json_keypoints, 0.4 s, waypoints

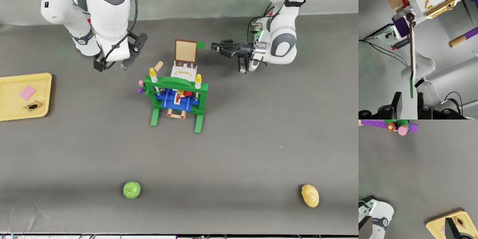R 384 -229 435, -18 -35 -92, 90 -44 -1, 84. L 188 168 221, -17 -98 -1, 89 -16 42, 20. Camera 827 39 1061, -32 -4 -95, 0 100 -4
{"right": {"points": [406.0, -186.2, 545.0, 337.4, -205.8, 435.2, 431.4, -251.2, 434.3]}, "left": {"points": [208.5, 286.4, 221.8, 205.2, 165.0, 229.5, 169.8, 171.4, 212.7]}}

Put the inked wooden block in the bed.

{"right": {"points": [445.4, -330.7, 469.5, 366.7, -347.7, 366.2, 455.3, -403.8, 361.3]}, "left": {"points": [208.1, 285.5, 222.1, 204.8, 164.1, 230.0, 168.9, 170.6, 212.9]}}
